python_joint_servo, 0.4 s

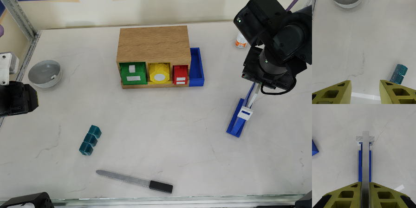R joints 28 82 76 -67 25 55, 299 -228 195, 42 -25 -87, -50 -87 0, 6. L joints 10 57 61 -63 0 2, 238 342 211, 50 8 -86, 15 -99 -1, 29. Camera -41 14 619, 54 4 -84, -1 -100 -5
right.servo_j([0.490, 1.440, 1.324, -1.172, 0.433, 0.955])
right.gripper.move(0.006)
left.servo_j([0.168, 1.001, 1.064, -1.106, 0.007, 0.028])
left.gripper.move(0.029)

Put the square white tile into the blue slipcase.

right.servo_j([0.490, 1.433, 1.267, -1.116, 0.435, 0.953])
right.gripper.move(0.000)
left.gripper.move(0.030)
